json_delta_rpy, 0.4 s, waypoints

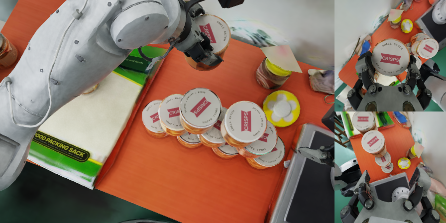R 433 -241 294, 37 60 -71, 86 -52 1, 109. L 553 0 331, 31 -45 -83, -81 -59 2, 89. Camera 230 9 936, 27 5 -96, 20 -98 0

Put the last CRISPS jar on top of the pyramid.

{"right": {"position": {"x": -0.2, "y": -1.0, "z": -0.7}, "rotation": {"roll": 0.1, "pitch": -0.1, "yaw": 0.4}, "grip": 0.91}, "left": {"position": {"x": -90.9, "y": -47.1, "z": 31.3}, "rotation": {"roll": 0.7, "pitch": -1.2, "yaw": -4.2}, "grip": 0.40}}
